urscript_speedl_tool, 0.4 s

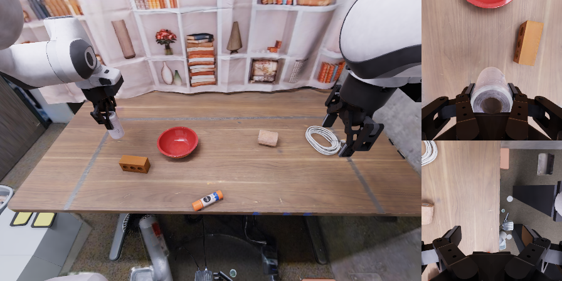R 277 324 309, 0 100 0, -2 0 -100, 85. L -366 474 546, 3 100 -3, 2 -3 -100, 45. Camera 638, -1 73 68, 100 1 0

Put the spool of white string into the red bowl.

speedl(in_tool([0.000, 0.000, 0.000, 0.00, 0.00, 0.00]), a=5) # right
rq_move(0) # right
speedl(in_tool([0.120, -0.006, 0.009, 0.01, 0.01, 0.00]), a=5) # left
rq_move(240) # left
